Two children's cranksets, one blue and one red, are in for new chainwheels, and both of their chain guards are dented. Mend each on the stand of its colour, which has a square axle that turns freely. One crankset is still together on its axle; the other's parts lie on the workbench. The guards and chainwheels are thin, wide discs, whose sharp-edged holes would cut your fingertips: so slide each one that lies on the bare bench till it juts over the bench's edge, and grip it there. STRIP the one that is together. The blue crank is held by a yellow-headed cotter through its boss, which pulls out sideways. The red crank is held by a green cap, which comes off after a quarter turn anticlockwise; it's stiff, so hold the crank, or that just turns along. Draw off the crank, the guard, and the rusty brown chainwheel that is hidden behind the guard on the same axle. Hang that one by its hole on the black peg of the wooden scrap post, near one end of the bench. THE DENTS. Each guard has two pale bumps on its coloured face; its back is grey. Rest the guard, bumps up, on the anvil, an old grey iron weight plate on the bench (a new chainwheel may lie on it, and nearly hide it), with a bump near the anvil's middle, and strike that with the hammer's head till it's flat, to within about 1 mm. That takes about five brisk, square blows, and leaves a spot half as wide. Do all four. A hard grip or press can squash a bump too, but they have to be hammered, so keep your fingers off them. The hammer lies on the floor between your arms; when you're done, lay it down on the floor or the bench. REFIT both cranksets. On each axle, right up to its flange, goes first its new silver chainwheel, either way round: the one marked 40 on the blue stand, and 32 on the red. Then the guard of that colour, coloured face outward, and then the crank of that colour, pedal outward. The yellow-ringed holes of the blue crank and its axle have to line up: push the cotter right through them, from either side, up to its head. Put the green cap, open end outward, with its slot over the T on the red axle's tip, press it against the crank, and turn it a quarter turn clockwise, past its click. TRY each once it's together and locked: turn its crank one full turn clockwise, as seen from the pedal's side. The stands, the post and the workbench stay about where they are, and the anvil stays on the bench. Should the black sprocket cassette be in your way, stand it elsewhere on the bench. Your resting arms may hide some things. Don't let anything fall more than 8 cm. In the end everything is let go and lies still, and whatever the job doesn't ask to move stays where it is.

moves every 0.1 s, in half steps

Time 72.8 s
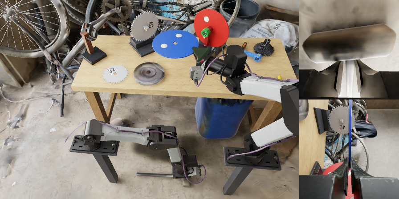C552 R533657432420502561498400500004 L521839362521598497491499400023

L499500502500500500474
L499502504503498500481
L498502506503498500480
L498500506503498500480
L499474504
L499448504
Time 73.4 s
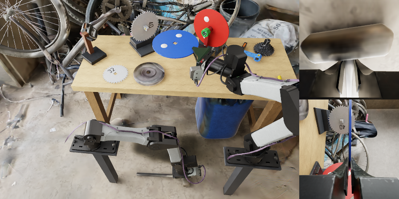C552 R533657432420502561498400500004 L519839361521598497491498400020

L500414507505500503490
L516384509507502505490
L552344520510504500490
L582310529513506495490
L588286538518508495490
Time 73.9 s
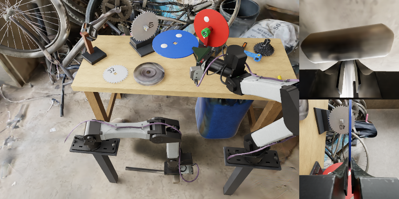C552 R533657432420502561498400500004 L507823363507600500489501401020

L569278544520508499490
L533282548521510508490
L495290548522510518490
L470294552523510523490
L461294556524508525490
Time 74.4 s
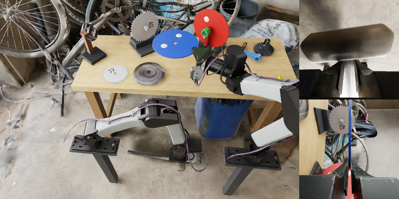C552 R533657432420502561498400500004 L511788369504599510483511402020

L461288558525508523490
L463284559525508520490
L460280560526510518490
L450280560528510520490
L436282560528510522490
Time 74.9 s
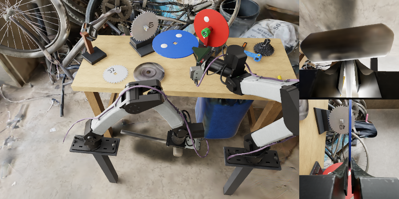C552 R533657432420502561498400500004 L508755376498598522477520405020

L427284558530510524490
L417284559533510523490
L410282559534508521490
L404282560537506521490
L399282563539506521490
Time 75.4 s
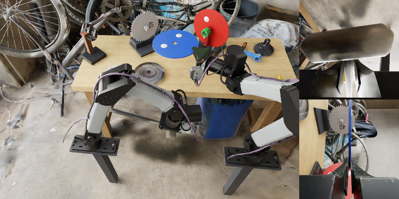C552 R533657432420502561498400500004 L499723383494594534472532409020

L395284565543502518490
L395282568546500515490
L398276572550498509490
L399272578555496505490
L394274584561496504490
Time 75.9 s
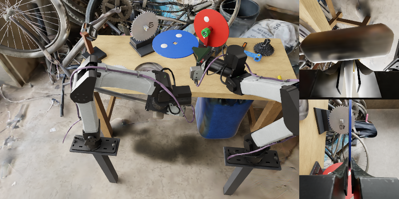C552 R533657432420502561498400500004 L486693392491585552473548416020

L389276588567494503490
L393284603573494500490
L400286618580494498490
L416298636588494496490
L432306645595494494490
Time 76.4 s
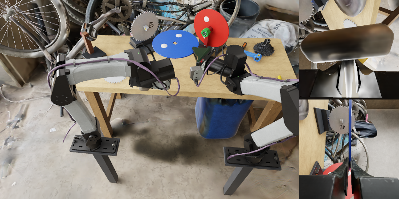C552 R533657432420502561498400500004 L472667410491566575478572434020

L462336637595496491490
L482364622592496491490
L503386603583494490490
L515392589576490485490
L517390580575488477490
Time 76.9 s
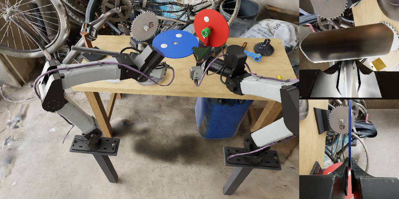C552 R533657432420502561498400500004 L472662431495538592471588462020

L513390578573484473490
L511404571567482474490
L510414566563482473490
R498500496 L499410543555482470490
L487402522546484466490
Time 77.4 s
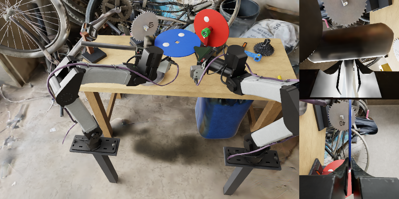C552 R536657434423502564498400501004 L478664444493518598468593481020

R490498493502494501497 L482398505539488466490
R485498490502492501497 L478402499533488464490
R485500490500492500497 L480410498529490466490
R485504490498492499497 L480416498526490467490
R487506491498492499497 L480420498526492467490
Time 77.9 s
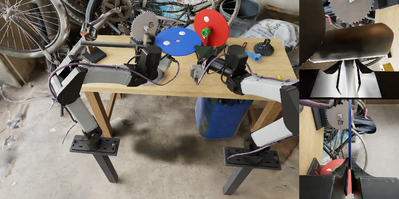C552 R536656434423500564499400499004 L477660445491513599470594485020

R487506491498492499497 L482424497525492468490
R489506492498494499497 L487430498521496471490
R490506493 L490438497520498472490
R492508494 L494442498518500471490
R493512495494496498497 L496448499518500471490
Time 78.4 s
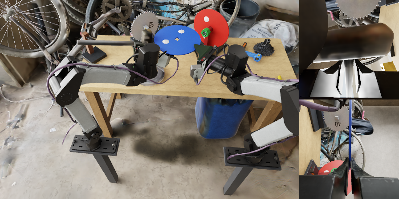C552 R535654433422497563500400496004 L476656444489509599472595488020

R495520497492496497497 L497458500514500473490
R496526499491498496497 L499464502512500476490
R496530502489498495497 L499470502511500478490
R496532502489498495497 L499472502509500480490
R496532502489498495497 L500476500508500481490
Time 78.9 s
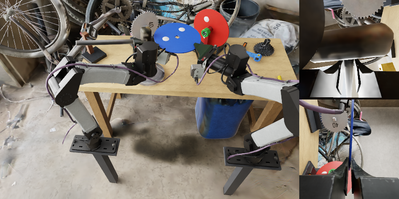C552 R535652432422495562501400494005 L475654445489506599476597491020

R498532503487500494497 L503480500509500484490
R499534504487500494497 L503486500505502489490
R499538504487500494496 L503492500503502492490
R499542504486500492496 L506496499
R499542504486500492496 L504496498
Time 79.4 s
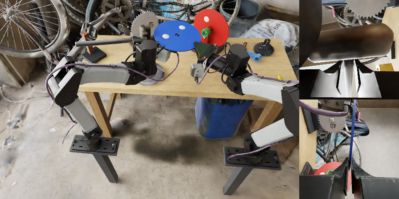C552 R534651432421494561502400492005 L475652445488505599480598493020

R477560498486502492496 L507500505501516496490
R454576492486504492496 L510504510502528497490
R419608482485508494496 L517514517502550497490
R395648475480510491496 L534534521502572501490
R379680471476512488495 L559552524501594508490
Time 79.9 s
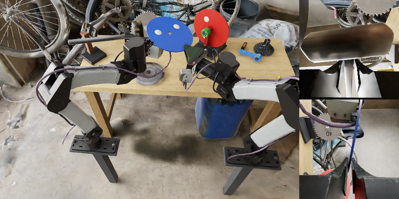C552 R521651427423485561509401487008 L467650448497502600486599497020

R379694473474518484494 L585560526501608513490
R385700475474520482493 L609554519503622510490
R381704465475516477493 L633540509507636505490
R391704467475512473491 L647530496510646500490
R424716490469520464491 L637514489511648491490
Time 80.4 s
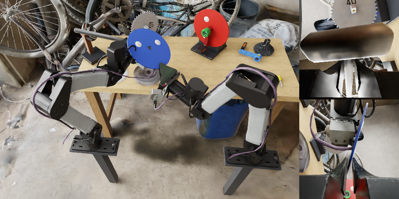C552 R497665417427473563520404482010 L465663457536514592475597495020

R466724513464522457491 L629506481514646483490
R488734524460522452491 L625506476515644482490
R507734532457522450491 L616502467518630481490
R522726538457524453491 L603486458521616478490
R536700540458526458492 L594454447525594476490
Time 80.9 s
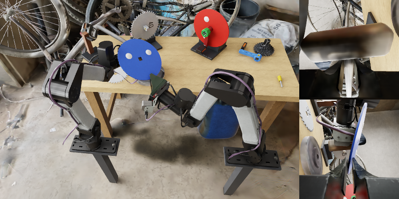C552 R487676414424477561516403483010 L471677463575518564479598498020

R544676541462528463492 L589428440528572478490
R550662543463530466491 L580420442525558481490
R554662548463532466490 L570434446520550485490
R553662550463532466489 L561454452514542488490
R555660551464532467488 L554470455508536489490
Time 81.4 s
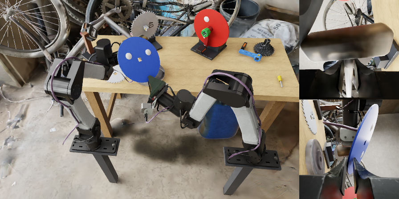C552 R486677412423477559516403483014 L476669461584507554484598511020

R555662551464532467488 L549480459504534491490
R557662550463532466488 L548482460503532492490
R557658550464534467490 L545486461501530491490
R557656550464534467490 L545488461500530493490
R556654552463534469490 L544488462500530493490
R556656552463534469490 L544488462500528493490
R556656552463534469490 L544488462500528493490
R553638547463534469490 L544490462500528493490
R547620541463534469490 L544488462500528493490
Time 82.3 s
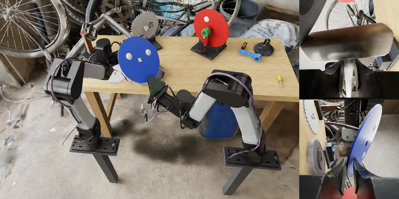C552 R486677412422478559515403483014 L476668461585506552485598513020

R545602537463534469490 L544490462500528493490
R541586536463534469490 L544490462502528494490
R535572534464534467490 L540496464502526497490
R530562534466532469490 L536500469504522498490
R527552534466532471490 L532506471506518502490
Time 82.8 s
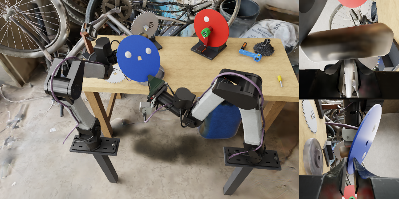C552 R486673410423483562511401487014 L478665460588502548491599511020

R524540532470530474490 L528510474505516503490
R529526532472528478490 L527514475505514506490
R531512532476526483490 L526516477505514506490
R537498531479526485490 L525520478504514508490
R537484531483526490490 L522522479503512507490
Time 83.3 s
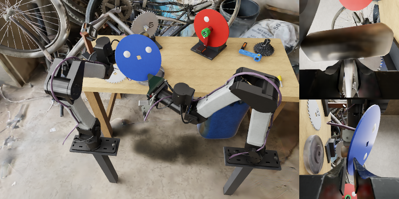C552 R486670407423495564501400493014 L480664458589500545493599513020

R540470531485526494490 L517524483503510507490
R543460533487528498490 L511524488503506507490
R547446533489528502490 L503524492503504507490
R549430535493528507490 L501522496501502506490
R558418543495530511490 L497524498
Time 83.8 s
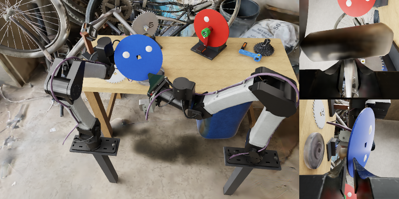C552 R487666404422505562491400497013 L483663456591500541493598516020

R563406549497532515490 L494524501
R567400550497532518490 L493524503495496504490
R567396550499532519490 L494522505493496503490
R572398554499534519491 L493516507494496501490
R574402558499534519493 L494512508494496501490
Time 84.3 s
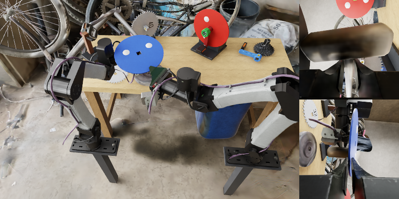C552 R489653402420505560491400497006 L483665455592501540491598517020

R588416567498536516495 L494512508494496501490
R600426573497536515500 L494510508
R608432576497538515500 L494510508
R611436576497538515500 L494508508
R592442567498538516497 L494508508
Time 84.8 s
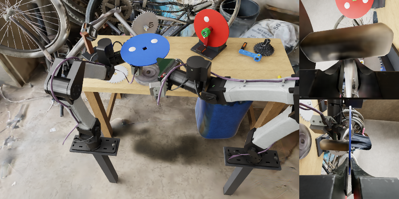C552 R497647406420507560490400499004 L483665455592502540491598516020

R574446558500536517497 L494508508
R562448551502536518497 L494506508
R559448552502536518497 L495506507
R559448552503536520497 L495506507
R560448550503536520497 L498504506
